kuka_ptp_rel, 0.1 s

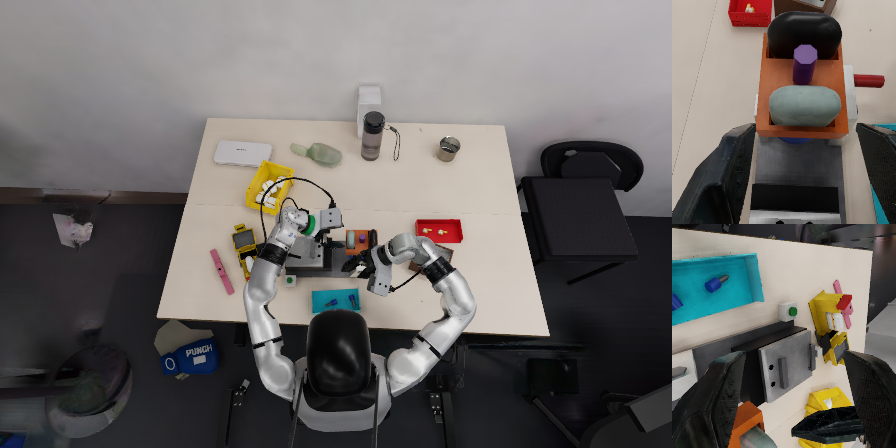R joints -99 -68 72 10 34 -55 70, 245 -39 214, -15 69 -71, 12 72 68, 56. L joints -110 36 -82 51 -61 18 -75, 362 -16 189, -3 -76 -64, -100 3 1, 57. Camera 2 0 1058, 41 0 -91, -4 -100 -2

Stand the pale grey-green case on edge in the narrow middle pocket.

R: GRIP(56.4)
L: PTP_REL {A1 0.33, A2 -1.03, A3 -0.05, A4 0.36, A5 -0.08, A6 -0.08, A7 0.95}
L: GRIP(58.0)
